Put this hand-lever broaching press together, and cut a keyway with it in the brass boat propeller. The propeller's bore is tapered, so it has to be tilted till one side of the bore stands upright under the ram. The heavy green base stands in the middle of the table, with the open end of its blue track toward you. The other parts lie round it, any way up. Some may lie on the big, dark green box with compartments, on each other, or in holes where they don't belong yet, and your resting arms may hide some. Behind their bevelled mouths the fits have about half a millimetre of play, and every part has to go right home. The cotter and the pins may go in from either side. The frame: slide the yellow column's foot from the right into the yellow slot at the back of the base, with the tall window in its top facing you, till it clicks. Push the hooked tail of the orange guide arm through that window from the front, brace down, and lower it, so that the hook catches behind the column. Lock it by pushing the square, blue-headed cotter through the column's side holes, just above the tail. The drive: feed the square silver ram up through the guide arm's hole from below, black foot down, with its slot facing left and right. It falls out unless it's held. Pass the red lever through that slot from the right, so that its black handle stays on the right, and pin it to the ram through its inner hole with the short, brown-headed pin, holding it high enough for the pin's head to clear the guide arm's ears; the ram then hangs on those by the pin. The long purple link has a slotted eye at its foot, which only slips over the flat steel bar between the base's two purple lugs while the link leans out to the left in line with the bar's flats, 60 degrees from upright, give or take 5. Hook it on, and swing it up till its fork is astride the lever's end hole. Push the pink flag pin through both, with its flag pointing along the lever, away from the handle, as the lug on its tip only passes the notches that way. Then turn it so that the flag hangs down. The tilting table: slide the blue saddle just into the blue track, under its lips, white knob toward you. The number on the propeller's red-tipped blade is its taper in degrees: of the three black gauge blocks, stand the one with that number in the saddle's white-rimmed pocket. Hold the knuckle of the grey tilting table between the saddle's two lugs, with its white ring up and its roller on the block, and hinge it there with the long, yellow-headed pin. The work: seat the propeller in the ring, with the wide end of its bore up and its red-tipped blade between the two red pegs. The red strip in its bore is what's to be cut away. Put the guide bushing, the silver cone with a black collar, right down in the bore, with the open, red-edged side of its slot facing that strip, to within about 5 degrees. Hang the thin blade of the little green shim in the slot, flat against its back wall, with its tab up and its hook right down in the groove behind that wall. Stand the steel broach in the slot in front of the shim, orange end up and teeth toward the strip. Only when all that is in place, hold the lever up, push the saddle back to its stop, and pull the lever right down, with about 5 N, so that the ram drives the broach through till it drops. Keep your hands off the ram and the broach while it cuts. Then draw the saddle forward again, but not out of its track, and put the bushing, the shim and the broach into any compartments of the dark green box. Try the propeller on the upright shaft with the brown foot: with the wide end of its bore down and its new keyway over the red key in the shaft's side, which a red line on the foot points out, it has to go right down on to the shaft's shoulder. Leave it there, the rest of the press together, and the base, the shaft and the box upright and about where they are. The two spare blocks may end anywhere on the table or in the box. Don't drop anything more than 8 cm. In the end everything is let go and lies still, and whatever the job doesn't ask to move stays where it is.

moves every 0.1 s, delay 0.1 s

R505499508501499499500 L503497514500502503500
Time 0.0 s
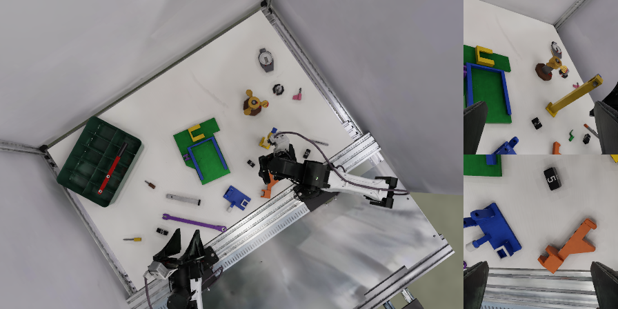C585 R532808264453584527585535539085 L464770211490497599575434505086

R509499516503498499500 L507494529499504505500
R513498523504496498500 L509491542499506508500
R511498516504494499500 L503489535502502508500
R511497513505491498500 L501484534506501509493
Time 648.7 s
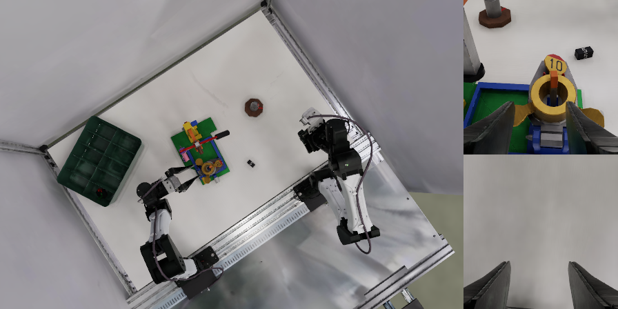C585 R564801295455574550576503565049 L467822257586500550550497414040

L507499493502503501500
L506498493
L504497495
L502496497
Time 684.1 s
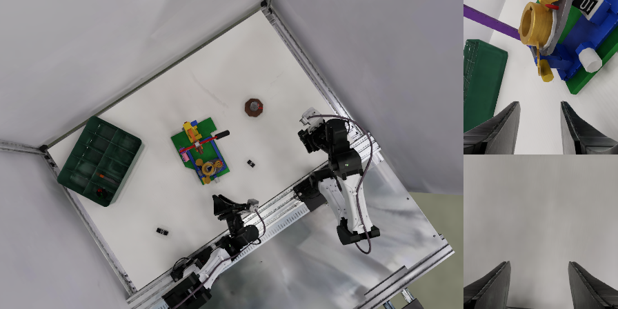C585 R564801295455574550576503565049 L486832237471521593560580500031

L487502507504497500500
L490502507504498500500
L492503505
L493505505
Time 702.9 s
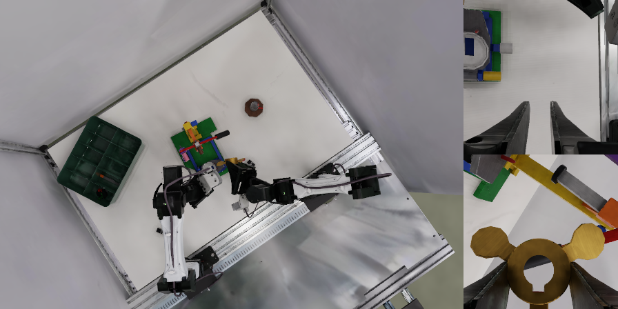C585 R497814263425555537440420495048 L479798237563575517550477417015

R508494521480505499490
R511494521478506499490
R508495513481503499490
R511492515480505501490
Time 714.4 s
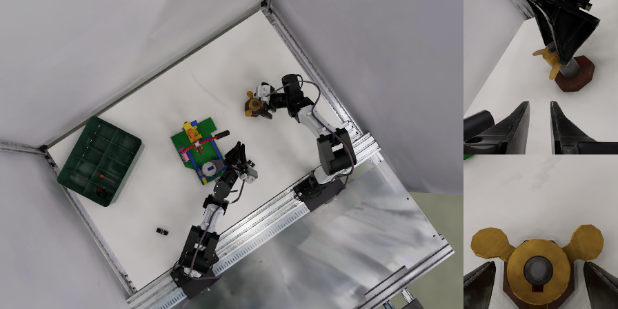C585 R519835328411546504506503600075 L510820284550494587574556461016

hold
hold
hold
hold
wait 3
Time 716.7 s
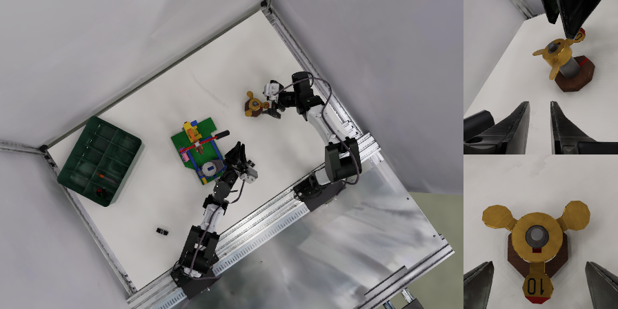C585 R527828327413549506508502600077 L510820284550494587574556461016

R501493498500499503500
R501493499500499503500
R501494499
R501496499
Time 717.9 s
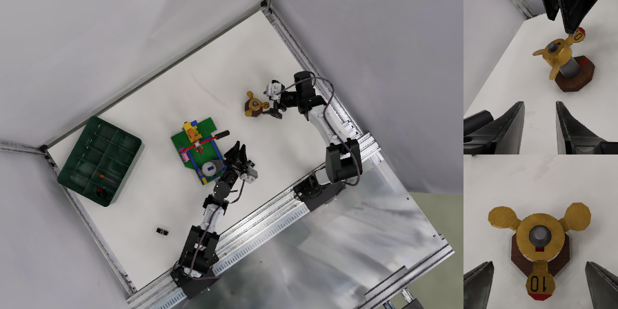C585 R528825327412546504507503600077 L510819284550494587574556461036

R519468498500500500506 L480476469500500500536
R516476494498499500507 L484484477500499500531
R511487491496499499500 L488499487498499501516
R507495490495499499500 L493511495496499501500
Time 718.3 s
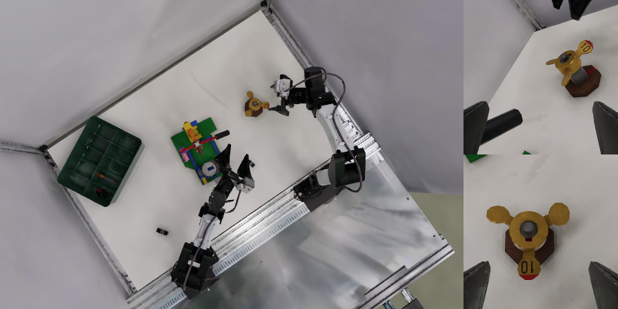C585 R533814329411545508508499600083 L507809277550489586574556463084

R506498491496499499500 L494517497494499502500
R506496495 L494516497495499502500
R506494497 L493516497495499502500
R505493498 L494513497496499501500
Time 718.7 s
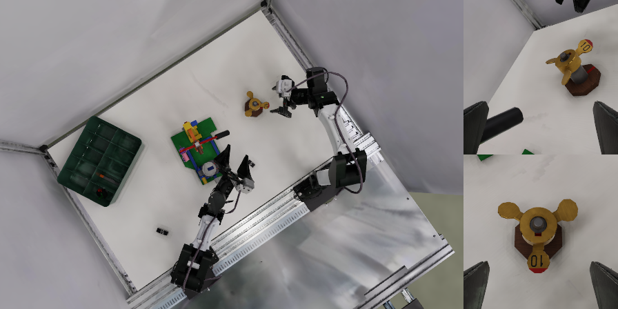C585 R535813327412546505507502600084 L507810276550491586574556463084

R504495497 L496507498
R502498497 L498502499
R501500497
R500501498 L500498500
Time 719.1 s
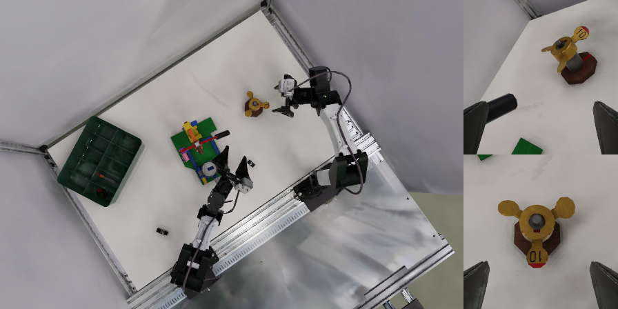C585 R536811327412546506507502600084 L505813275550494587574556461084

L500497500
L500497500
L500497500
L500497500
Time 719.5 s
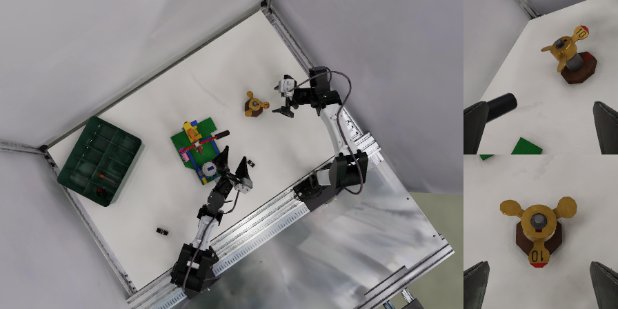C585 R536811326412546505507502600084 L505813275550494587574556461084

L500497500
L500497500
L500497500
L500498500
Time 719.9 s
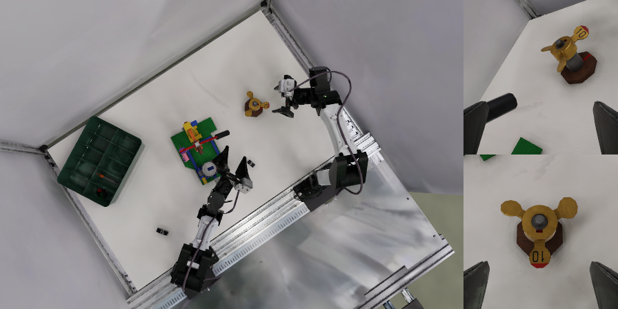C585 R536811326411546505507503600084 L505813275550494587574556461084

L500498500
L500498500
L500498500
L500498500
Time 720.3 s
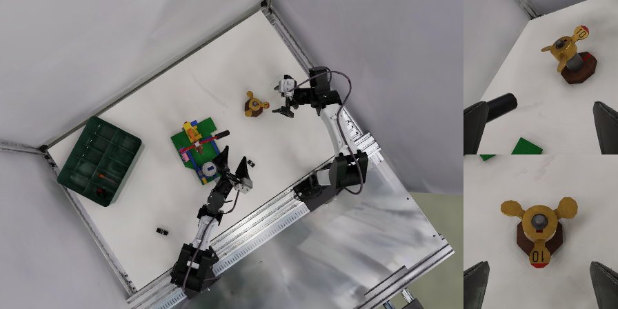C585 R536811326411546505507502600084 L505813275550494587574556461084

hold
hold
hold
hold
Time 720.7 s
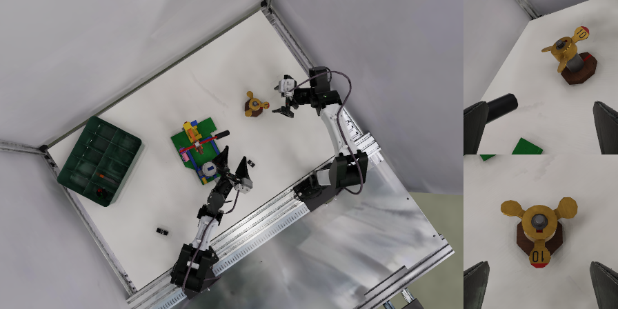C585 R536811326411546505507502600084 L505813275550494587574555461084

done
